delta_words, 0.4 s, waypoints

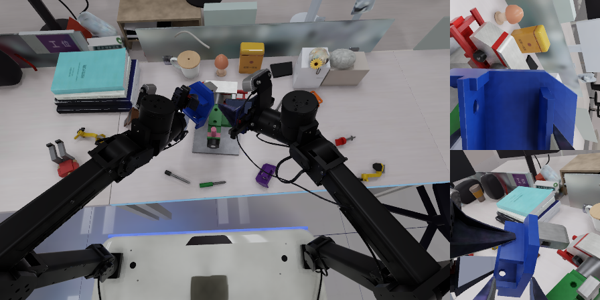R 8 467 314, -80 23 55, 60 38 71, 27. L -81 509 339, 33 49 81, 41 -84 34, 56. Camera 793, 1 92 39, 100 -1 0

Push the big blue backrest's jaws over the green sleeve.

R right 0 tipaway 0 close 1 L right 15 up 35 near 8 tipaway 3 ccw 2 tipright 7 close 42
